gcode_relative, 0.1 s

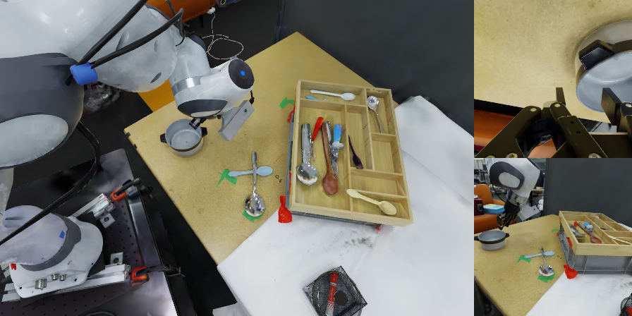R 455 240 90, -24 43 -87, -86 -51 -2, 44. Camera 348 -286 791, 20 42 -88, 90 -43 0

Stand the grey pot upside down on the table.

G91 G1 X-0.4 Y0.4 Z0.3 A0.0 B0.0 C0.0 S43.4
